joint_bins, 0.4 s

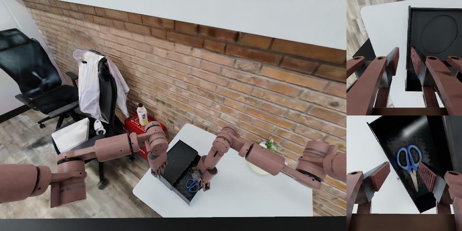R joints -56 87 49 -75 33 86 -59, 367 -123 81, 2 13 -99, 92 38 7, 54. L joints -127 -115 143 -56 -21 88 -122, 397 62 115, -3 -2 -100, 77 -64 -1, 23. Torso joints 243. Base. Camera 58 1 839, 72 0 -69, -1 -100 0

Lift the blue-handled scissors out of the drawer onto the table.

139 140 124 148 124 131 112 175 128 128 128 128 128 128 128 74 128 128 128 128
